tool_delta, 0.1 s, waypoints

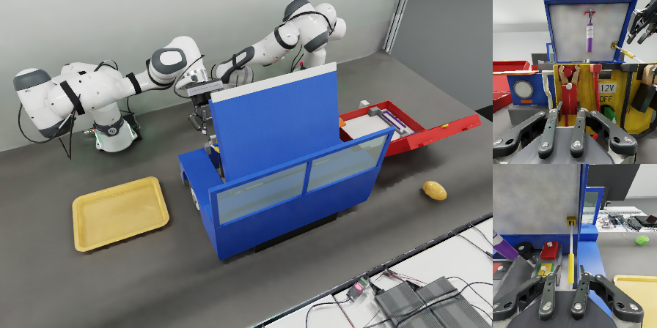R -112 771 894, 32 66 -68, -91 0 -42, 42. L 54 960 1174, 42 6 -91, -91 -1 -42, 31. Camera 1077, 0 71 70, 100 0 0

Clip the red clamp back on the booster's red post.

R501501500501500500501 L497497500500500500470
